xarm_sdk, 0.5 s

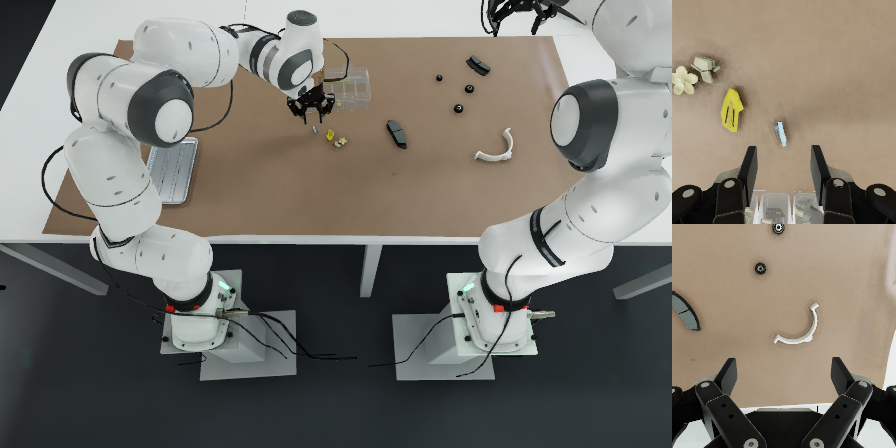R 520 -410 337, -6 -6 -100, -3 -100 6, 87. L 502 96 59, 0 0 -100, -7 100 0, 44. Camera -302 3 987, 43 2 -90, 1 -100 -2
right.set_servo_cartesian([519.8, -409.7, 337.0, 176.5, 3.6, -2.1])
right.set_gripper_position(844)
left.set_servo_cartesian([501.9, 96.1, 59.2, 179.9, 0.2, -175.8])
left.set_gripper_position(425)

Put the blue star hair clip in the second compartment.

right.set_gripper_position(850)
left.set_servo_cartesian([506.9, 93.6, 57.9, 179.9, 0.1, -176.5])
left.set_gripper_position(426)
